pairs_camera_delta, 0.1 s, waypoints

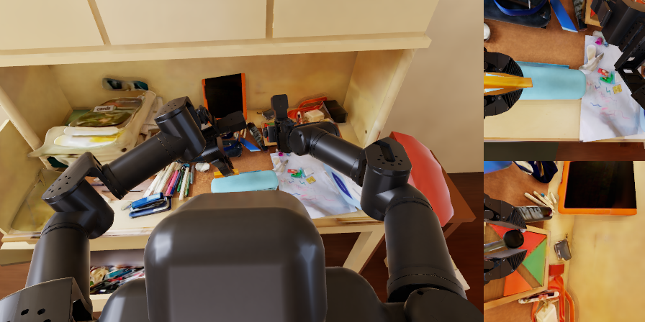R 113 -115 1105, -12 -18 98, 98 -15 9, 32. L -41 28 934, 38 58 72, 16 73 -67, 17. Camera 803, -3 -68 -74

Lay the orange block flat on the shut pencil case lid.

R: position x=-3 y=+3 z=+12 rotation rx=+0.5 ry=+0.1 rz=+0.7 grip=-32 | L: position x=+14 y=+23 z=+27 rotation rx=-0.7 ry=+0.6 rz=+0.6 grip=-17
